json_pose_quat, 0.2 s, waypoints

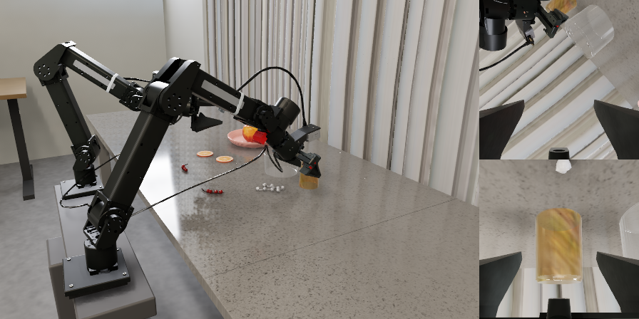R 560 -137 49, 70 4 -71, -4 100 1, 84. L 388 83 176, 88 -44 -17, 14 60 -79, 84. Camera -31 -1004 457, 38 86 -34, 91 -41 0
{"right": {"position": [0.560, -0.137, 0.049], "rotation": [0.380, -0.018, 0.925, 0.014], "gripper": 0.084}, "left": {"position": [0.388, 0.083, 0.176], "rotation": [0.495, -0.177, 0.745, -0.411], "gripper": 0.084}}

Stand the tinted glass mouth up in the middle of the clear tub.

{"right": {"position": [0.562, -0.138, 0.049], "rotation": [0.383, -0.020, 0.923, 0.012], "gripper": 0.080}, "left": {"position": [0.388, 0.083, 0.175], "rotation": [0.495, -0.178, 0.745, -0.411]}}
